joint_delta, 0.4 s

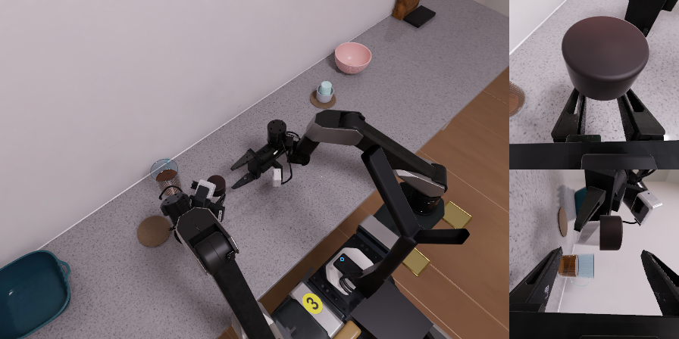R joints 32 145 -79 -70 56 -95, 399 82 121, 2 100 1, 0 -1 100, 94. L joints -6 118 -45 -38 -49 35, 403 157 94, 40 -82 -42, -90 -44 0, 37. Camera -50 417 1024, 40 -37 -84, -67 -74 0

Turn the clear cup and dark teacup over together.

R505504494506486497501 L500500500500500500498
